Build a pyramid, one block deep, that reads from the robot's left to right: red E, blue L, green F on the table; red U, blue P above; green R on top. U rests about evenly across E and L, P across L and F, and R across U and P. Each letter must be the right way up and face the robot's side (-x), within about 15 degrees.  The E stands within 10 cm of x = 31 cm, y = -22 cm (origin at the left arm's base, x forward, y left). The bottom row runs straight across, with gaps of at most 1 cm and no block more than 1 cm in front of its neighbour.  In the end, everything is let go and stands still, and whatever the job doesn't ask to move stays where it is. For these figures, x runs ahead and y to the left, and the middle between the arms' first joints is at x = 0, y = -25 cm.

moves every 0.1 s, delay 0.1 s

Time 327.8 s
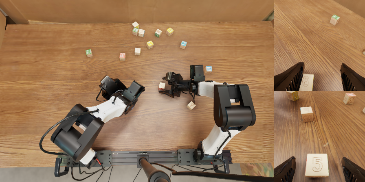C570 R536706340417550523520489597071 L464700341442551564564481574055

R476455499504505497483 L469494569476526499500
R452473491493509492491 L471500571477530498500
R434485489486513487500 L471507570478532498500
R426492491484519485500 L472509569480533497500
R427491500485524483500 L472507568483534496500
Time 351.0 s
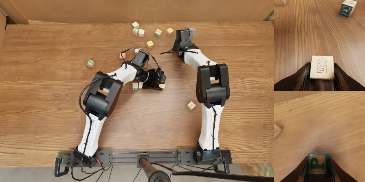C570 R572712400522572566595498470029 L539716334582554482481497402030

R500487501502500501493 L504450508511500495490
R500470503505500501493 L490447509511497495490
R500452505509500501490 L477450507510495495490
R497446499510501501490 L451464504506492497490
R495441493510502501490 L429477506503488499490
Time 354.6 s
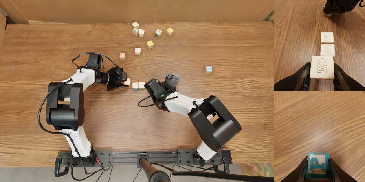C570 R549712336533571562589498455029 L494707337584554509510502400030

L501505499499501500490
L503510498498502500490
L505516497497502500490
L505522497495502500490
L505525495494502500490
L506526494494503500490
L505521496495502500490
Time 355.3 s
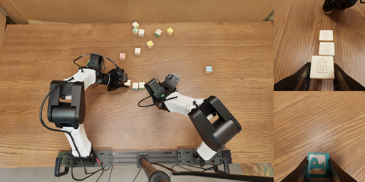C570 R549712336533571562589498455029 L495710336584554507508500400030

L504519496496502500490
L503515498497502500490
L502513498497501500490
L503512498497501500490
L503512498497501500490
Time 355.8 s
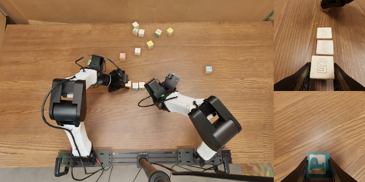C570 R549712336533571562589498455029 L496712336584554506507500400030

L502512498496501500490
L502512498496501500490
L502509499
L501503501
L501499503
L500499502
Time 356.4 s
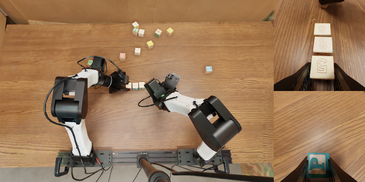C570 R549712336533571562589498455029 L496715335584554504506497400030

hold
hold
hold
hold
hold
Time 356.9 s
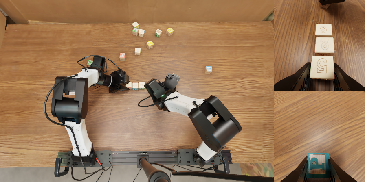C570 R549712336533571562589498455029 L496715335584554503506497400030

R500500500500500500540 L500499500500500500540
R500500501500500501540 L500499500500500500540
R501497502502501499527 L500499500500500500526
R502494505504501498500
R501486507506502500500 L500491503503500500500
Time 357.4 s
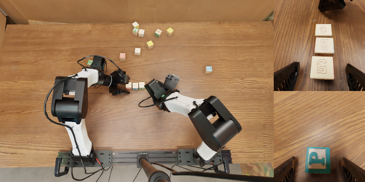C570 R548714334530574560590498457071 L496715335584554503506497400072

R500478509508502501500 L500484505506500500500
R497463511511501505500 L500468509511500499500
R495450513515501508500 L501452512516499499500
R496453511509497505500 L499451516515493500482
R499466508502492500500 L498461517511486501482
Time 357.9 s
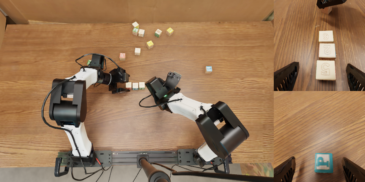C570 R546703337525570567590509457071 L497705340584552511507510401063

R499479505490481493500 L493481524501471500491
R496483506483471489500 L488496532492459499500
R491482508479463488500 L484503540486448496500
R487481509477457488500 L480506545484442493500
R486483508476453488500 L477507548485438490500
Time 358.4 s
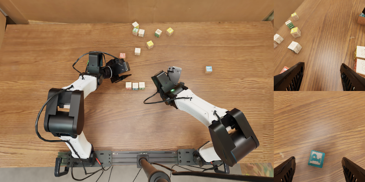C570 R549700335518584552598487487071 L496699357573546550546519414054

R486485508476451488500 L473508550488436487500
R487490506475450488500 L470515549490435485500
R489495505474449488500 L467523546491435484500
R490496506475449489500 L466521540494440486500
R491495507475449490500 L466508539500444488500
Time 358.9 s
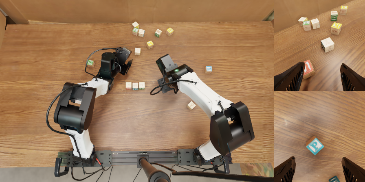C570 R547697335513598518581479555071 L492704377529545584594502466054

R492497507477453492500 L470502528503458491500
R494499508479456494500 L474503516503470494500
R496506509483467496482 L478503507502480497500
R496513510487476498482 L484500505502486498500
R497517509492486499491 L489495505503490499500
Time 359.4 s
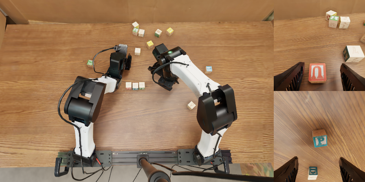C570 R546699336519598498549492587054 L487707382509544589600497491054

R499518508494492500500 L492494504503492499500
R499511508497496501500 L493494504502493499500
R498505509 L493495503502494499500
R497500509 L494495503502495499500
R497499509 L495498501501497500500
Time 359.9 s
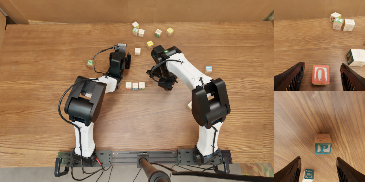C570 R546704336521597493543497590054 L486706383505542590600496496054

R497499509 L497499500
R497499509
R498500507
R499501503
R499501501
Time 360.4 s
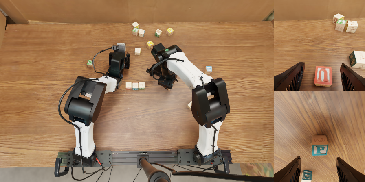C570 R546703338520598494543497590054 L485706383503542591600496498054

hold
hold
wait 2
R501505501499500499509 L501505500
R501510502498501499509 L501510499499501500500
R503520501496501498500 L501522498496501501500
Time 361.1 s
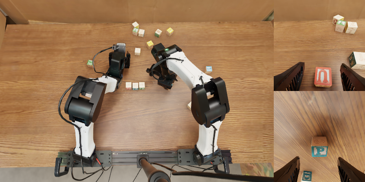C570 R545705338520598493543498590062 L485705383503541591600496498054

R504526500495501497500 L501533496493502501500
R504523500496500497500 L501531496494502501500
R503517499497500497500 L502522498496502500500
R503507500499500498493 L503512499498501500494
R502503500500500499493 L502507500498501500494
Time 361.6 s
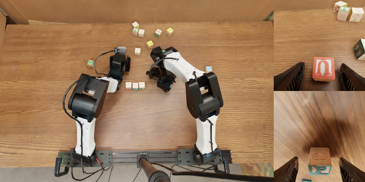C570 R546713338522597487543502590060 L485715382503547588600497498051

R501501501501500499489 L502505500499501500490
R502500501501500499493 L501504501499501500493
R502500500500500499489 L501504500499501500490
R502501500500500499492 L502504500499501500493
R501501500500500500489 L502504500499501500483
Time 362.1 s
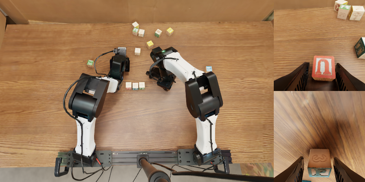C570 R546713338522597487543502590042 L485715382503547588600497498035

R501501500500500499493 L501503500499501500487
R502501500500500499483 L501494502501501499493
R501501500500500499486 L502486503503500499493
R500494501502500500492 L502469505506500498493
R500487503504500501492 L502452507510500497490
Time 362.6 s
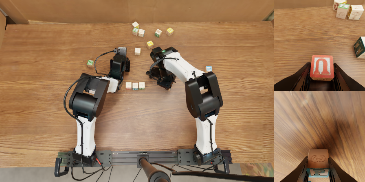C570 R546713338522597487543502590029 L486715382504547588600497497029

R498472507509500504492 L501447507508503501490
R496457510513500506490 L501446506506506505490
R491454509520505509490 L497458503499514517490
R487461506524509512490 L494469499494521527490
R477474497528516516490 L488474498491527534490
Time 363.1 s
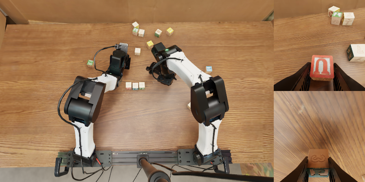C570 R544703344513599507546487588029 L486709381508554584599508485029

R469484490529521520490 L487474498491531538490
R461487484530524523490 L488473499492535539490
R459486483531526525490 L488474499492537539490
R463488483530528527490 L487476498491538539490
R467490484530529528490 L485479499490538539490
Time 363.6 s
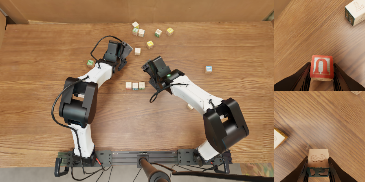C570 R527698344490584554572469562029 L479709376507578562571540442029

R472493485529529529490 L484485498489538539490
R475494486530530529490 L481494498487537540490
R480496488529530529490 L478504495484536542490
R484504488527529527490 L478506494483536542490
R495513488521526521490 L478504495482537541490
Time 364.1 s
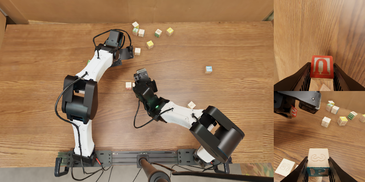C570 R507695340482538591597491523029 L471707372489591539509540409029

R502513488518524517490 L480502495481537541490
R509511491512518510490 L483504496482535538490
R512512492506512503490 L484507497482532535490
R511507494502507500490 L487513497485523527490
R507503493501504500490 L489517498489516520490
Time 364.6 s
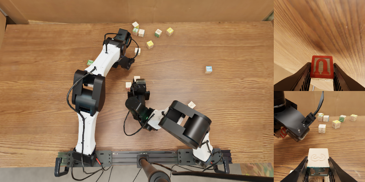C570 R508699339495524597600500506029 L466711370467591527464515408029

R504502493 L492515498493509512490
R503502493 L494512497495505508490
R502503493 L496504498497503505490
R501502493 L497500499498502504490
R501502493 L498498500499502504490
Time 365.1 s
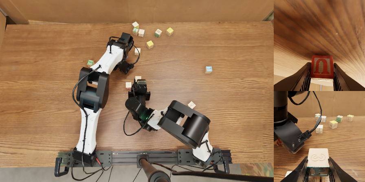C570 R508699338496523597600500504029 L465715370462589524457506410029

R501502496 L497499499499502504490
R501500498 L497500498499502504490
L497500498499501503490
L498500497499501503490
L499501498
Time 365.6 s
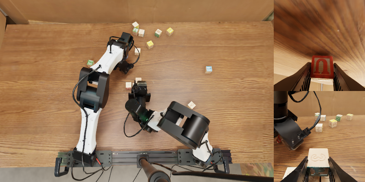C570 R509699337497524597600500504029 L464715370460589524456505410029

L499501498
L499501498
L499502498
L499502498
L499502498
L499502498
L500502498
L500502498
L500502498
L500501499
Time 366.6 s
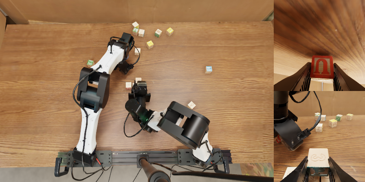C570 R509699337496524597600500504029 L464715370459588524456504410029

hold
hold
R500506499499499499490 L500500500500500499540
R500512497498499497490 L500500500500500499540
R500515497497499497490 L500499500500500500527
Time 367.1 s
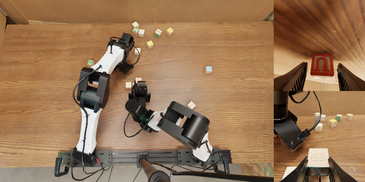C570 R509700337496524597600499504029 L464715369459588524456504410068

R500518497497499497490 L500499500500500500505
R501517498497499497490 L501491502502500499500
R501516499498499497490 L501484504504500498500
R500512499 L502466507508500497500
R499511499498499498490 L503448509512500496500
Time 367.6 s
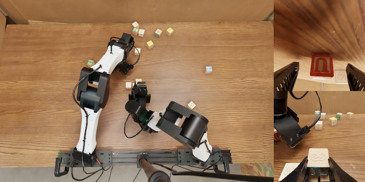C570 R509701336496525597600498504029 L464715369459588524456504410072

R500511499498499498490 L503442509513496493500
R500511499 L503442509514492491500
R499509499 L503456507514480484500
R499506500 L504465507515469477500
R499502500 L504469506516459471500
